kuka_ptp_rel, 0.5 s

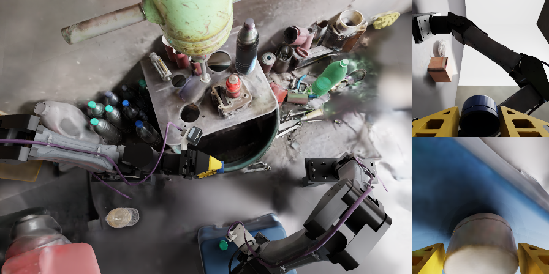R joints 132 127 71 -32 1 84, -248 -84 -70, 0 3 -100, 75 -66 -3, 56. L joints -94 63 11 51 -2 -90, -18 23 203, -3 -100 -1, 0 -1 100, 29. Camera -126 -9 812, 29 10 -95, 2 -100 -9

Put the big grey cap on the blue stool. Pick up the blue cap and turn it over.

R: PTP_REL {A1 0.08, A2 0.12, A3 -0.03, A4 0.22, A5 0.08, A6 0.07}
R: GRIP(45.1)
L: PTP_REL {A1 -0.10, A2 0.32, A3 -0.13, A4 0.56, A5 -0.19, A6 -0.08}
L: GRIP(18.5)
